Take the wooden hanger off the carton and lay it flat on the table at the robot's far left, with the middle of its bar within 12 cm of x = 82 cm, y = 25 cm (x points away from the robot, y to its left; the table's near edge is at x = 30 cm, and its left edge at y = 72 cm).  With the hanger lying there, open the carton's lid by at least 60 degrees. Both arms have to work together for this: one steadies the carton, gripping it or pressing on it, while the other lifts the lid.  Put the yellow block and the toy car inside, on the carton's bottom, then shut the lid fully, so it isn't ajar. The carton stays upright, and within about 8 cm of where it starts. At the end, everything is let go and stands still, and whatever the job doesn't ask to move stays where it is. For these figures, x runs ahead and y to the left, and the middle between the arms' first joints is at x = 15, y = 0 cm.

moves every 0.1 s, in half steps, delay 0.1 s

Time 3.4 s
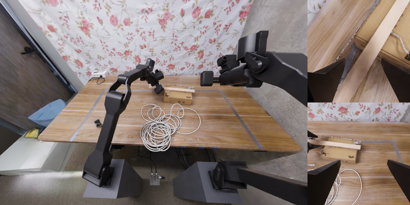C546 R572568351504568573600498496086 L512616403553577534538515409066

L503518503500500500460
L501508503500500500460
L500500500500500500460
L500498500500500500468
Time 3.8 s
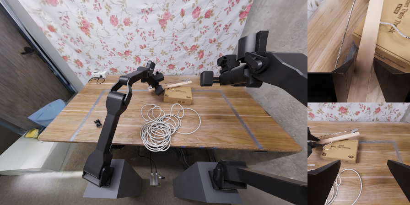C546 R572568351504568573600498496086 L512618403553577534538514409025

L501500498500500500476
L500500500500500500477
L503500499500500500477
L502500501
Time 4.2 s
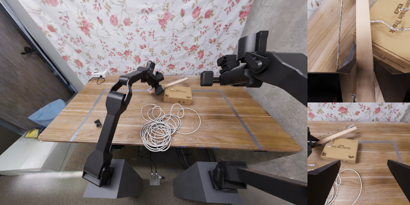C546 R572568351504568573600498496086 L512618403553578534538514409024

hold
L492460485
L485418470
L483398463
L483396463
L483400463
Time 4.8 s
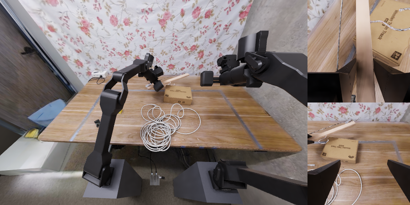C546 R572568351504568573600498496086 L509599396553578534538514409024

L483400463
L490438478
L496478494
hold
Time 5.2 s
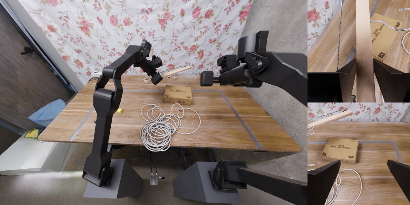C546 R572568351504568573600498496086 L507588392553577535538515409024

hold
hold
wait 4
L494506504497496501490
L476522515495482503490
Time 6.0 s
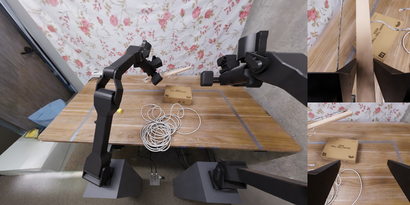C546 R572568351504568573600498496086 L507588393553577535538515409024

L449544532492462506490
L420566543489444507490
L397576544489430509490
L379584540491420508490
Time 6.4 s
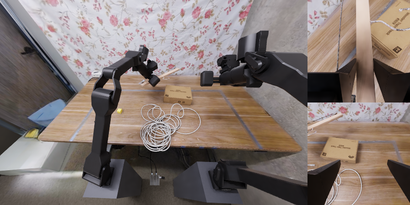C546 R572568351504568573600498496086 L493600400535583544566512426024

L370584531494416506490
L363582518498414506490
L368572505501418504490
L378562493504424506490
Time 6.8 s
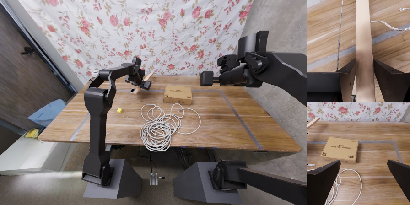C546 R572568351504568573600498496086 L466616404500585553596516475024

L397548487507436504490
L420536486508452503490
L451520490506470502490
L478506495504488501490
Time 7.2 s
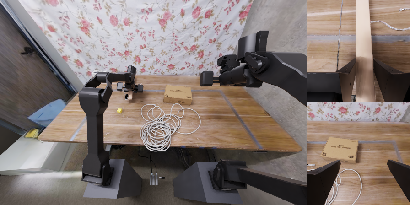C546 R572568351504568573600498496086 L449624401478582553598519511024

hold
hold
hold
hold
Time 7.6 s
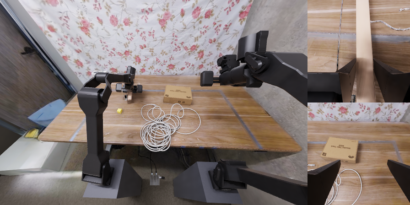C546 R572568351504568573600498496086 L449624401478582554598519511024

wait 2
L501504503
L501506503
L502510501
L501510503
L500512500
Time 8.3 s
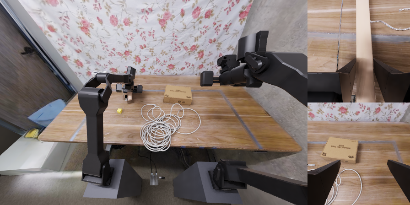C546 R572568351504568573600498496086 L449625401478581554598519511024

L500510500
L499508502
L499510502
L499510502
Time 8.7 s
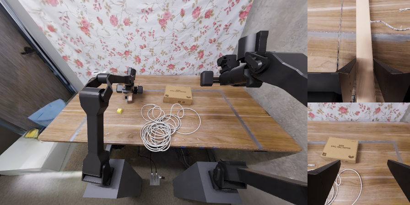C546 R572568351504568573600498496086 L449627402478582554598519511024

L500512500
L498512499
L498510499
L500510500
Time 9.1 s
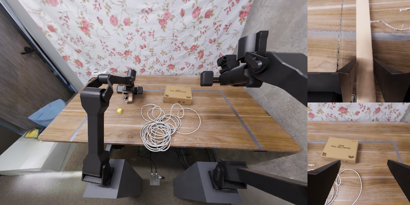C546 R572568351504568573600498496086 L449629402478581554598519511024

L499510502
L499510502
L500510500
L500510500
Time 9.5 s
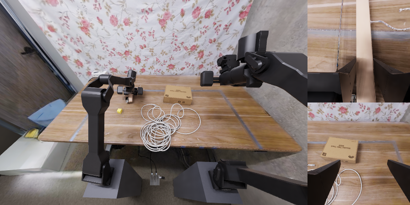C546 R572568351504568573600498496086 L449631402478581554598519511024

L499510502
L499512502
L499510502
L500510500
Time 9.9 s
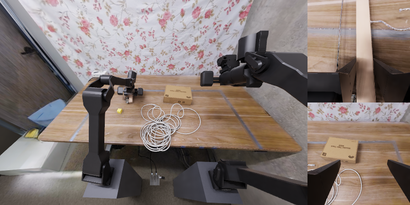C546 R572568351504568573600498496086 L449632402478581554598519511024

L500500500
L500500500
hold
hold
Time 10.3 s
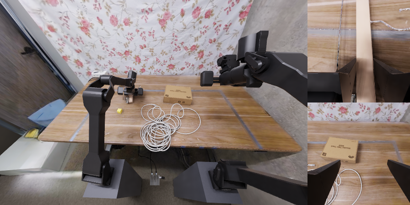C546 R572568351504568573600498496086 L449632403478581554598519511024

L500502500500500500527
L500502500500500500527
L500502500500500500525
hold
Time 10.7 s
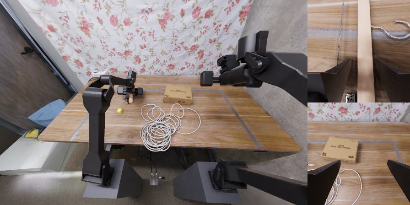C546 R572568351504568573600498496086 L449631403478581554597519512052

L501504496
L501504498
L501506498
L501506498
L501478498
L501454498
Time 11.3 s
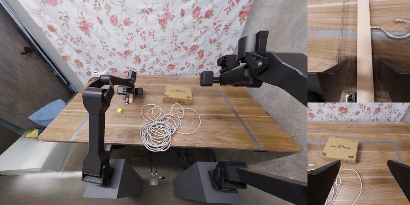C546 R572568351504568573600498496086 L449629403478581554598519512050

L501438498500500500536
L499436497500500500536
L501466498500500500523
L501490498
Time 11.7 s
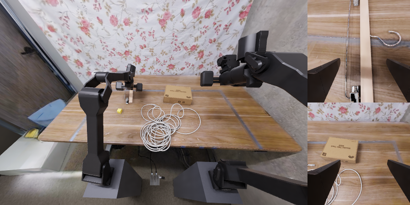C546 R572568351504568573600498496086 L449619403478581555598519512087

L501504498
L499504497
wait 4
L502500501
L508500503502498494500
L517500506506494487500
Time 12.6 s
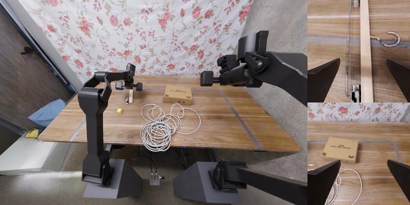C546 R572568351504568573600498496086 L449620403478581554598518512086

L527502507509492478500
L537502508513490473500
L542502507514486469500
L550502508514486463500
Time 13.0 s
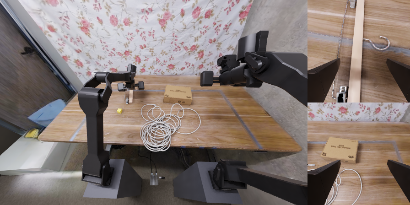C546 R572568351504568573600498496086 L456620404487579560598500521086

L556500508514484458500
L561498507514484452500
L564496504513484449500
L567494501509484446500
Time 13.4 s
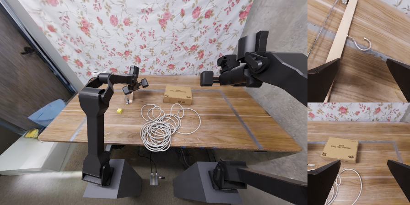C546 R572568351504568573600498496086 L469620406506574567587464532086

L570492498508484444500
L571492494505486441500
L571488490503488440500
L572486486500490441500
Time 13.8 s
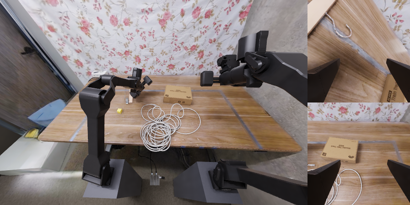C546 R572568351504568573600498496086 L482619405524566571566435538086

L571482483498492442500
L568482480494494443500
L563482476491496444500
L557482473490498446500
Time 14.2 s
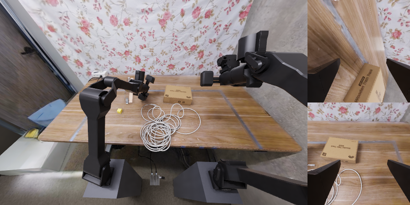C546 R572568351504568573600498496086 L495616401544556571534417544086

L554480471489500452500
L549482472487502456500
L543482472488502460500
L538484475488502467500
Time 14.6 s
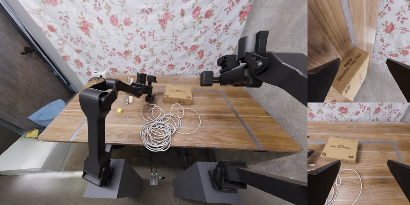C546 R572568351504568573600498496086 L506612395560544567504415552086

L531488477488502473500
L523490480490502478500
L516492484493502483500
L511494491497502491500
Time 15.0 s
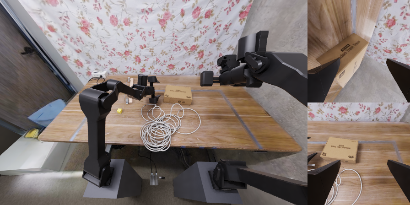C546 R572568351504568573600498496086 L510610392566539564493418557086

L503498497
hold
hold
hold
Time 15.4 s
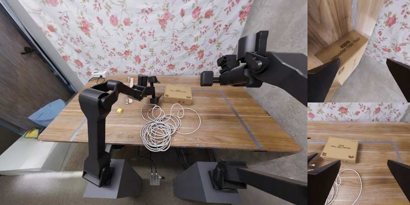C546 R572568351504568573600498496086 L511610391567539564492419558086

hold
R499502508
R500512532502502501500
R500524565503504503500
R501542593504504506500
R502556610506506506500
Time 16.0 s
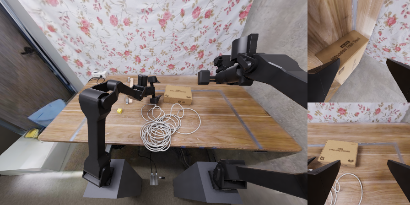C546 R572573363504567574600500494086 L511610391567539564492419558086

R499570618508506507500
R498582620510508508500
R496594613508506507500
R496598600508506507500
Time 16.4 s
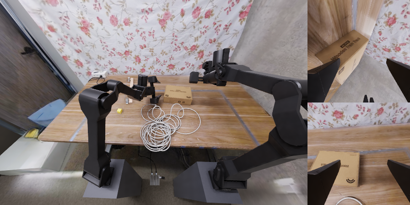C546 R572590386505563578599505490086 L511610391567538564492419558086

R496596583508506507500
R495586566506506506500
R496568545505504504500
R498540525
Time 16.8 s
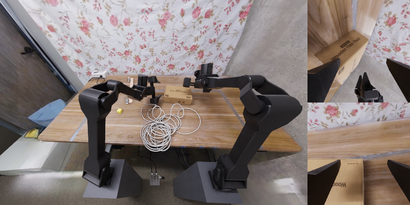C546 R571608399506560580599509486086 L511610391567538564492419558086

R501514511
hold
hold
hold
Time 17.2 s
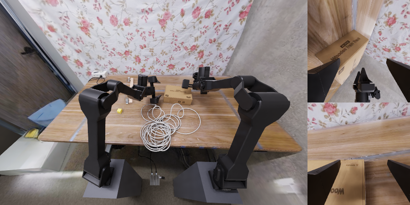C546 R571610400506559581599509486086 L511610391567538564492419558086

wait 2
R501502498500502500485 L504500501
R501504498499500502485 L506500502
R501504498 L508502503
R500502500 L506504502
R500504500500500500484 L505502504
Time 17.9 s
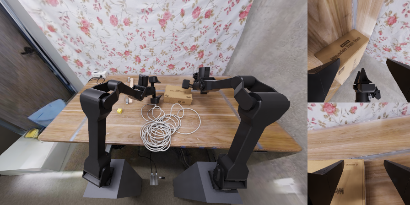C546 R571610400506559581599510486071 L512610391567538563492419558086

R500504500500502500486 L507504504
R500506500 L509502503
R499504497 L506502502
R501504498500500500484 L506502502
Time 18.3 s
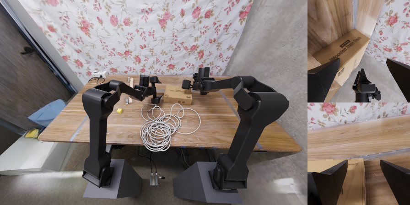C546 R571611400506559580598510485057 L513611392567539563493419557086

R500504500500500500485 L508502503
R500504500 L507502504
R500504500 L507502504
R501506498500500500485 L504502501
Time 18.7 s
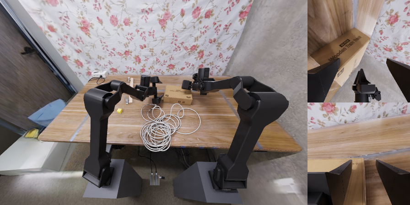C546 R571611400506559580598510485042 L515611393567538563493418557086

R501508498500500500486
R501510498500500500484
R498508499500500500487
R501508498500500500494
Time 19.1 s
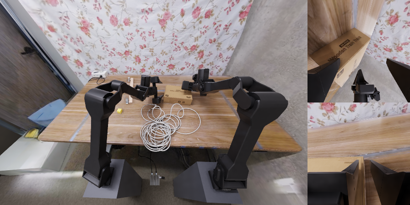C546 R571613400506559581598510485007 L515612393567538563492418557086

R500508500500500500507
R500508500
R500508500
R500510500
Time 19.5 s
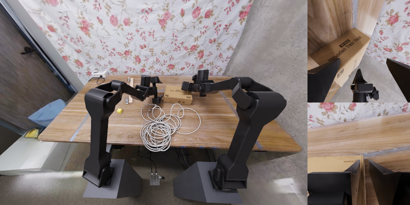C546 R571614400506559581598510485014 L515612393567538563492418557086

R500508500
R501510498
R500508500
R500508500
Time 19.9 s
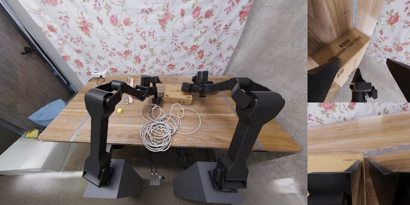C546 R571616400506559581598510485014 L515612393567538563492418557086

R500510500
R500510500
R501510498
R500500500
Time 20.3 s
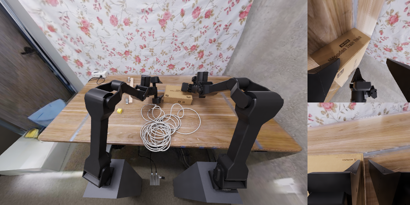C546 R571616400506558581598510485014 L515612393567538563492418557086

R500500500
R500504500
hold
hold
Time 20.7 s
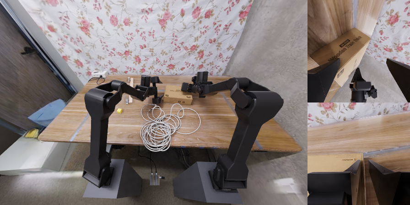C546 R571616400506558581598510485014 L515612393567538563492418557086

R496506499 L504498499
R492502499 L504500499
R490504499 L506502500
R492504499 L504502501
R492504499 L508500501
R490506499 L509502499
